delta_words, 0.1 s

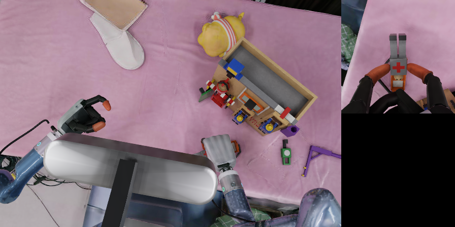R 119 1034 59, -1 100 1, -27 -1 96, 27, tips 28 104 114, 23 126 139, 4 69 73, -14 77 67, -32 79 67. L -170 800 143, 90 -42 -9, 23 30 93, 35, tips -17 92 120, -3 123 150, 7 71 81, 25 77 72, 45 80 77. Camera 1111, 0 98 18, 100 0 0

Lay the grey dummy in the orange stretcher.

R right 32 up 5 away 6 tipaway 1 cw 2 tipright 1 close 27t500500500i500499500l500500500 L right 0 open 5t500500499i500499500r500500500
